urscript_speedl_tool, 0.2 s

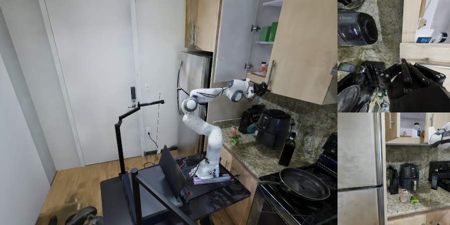R 819 410 1362, 97 20 12, 20 -98 1, 0. Camera 1013, 0 41 91, 100 0 0

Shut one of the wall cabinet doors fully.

speedl(in_tool([0.041, 0.022, 0.126, -0.06, 0.05, -0.09]), a=5)
rq_move(255)
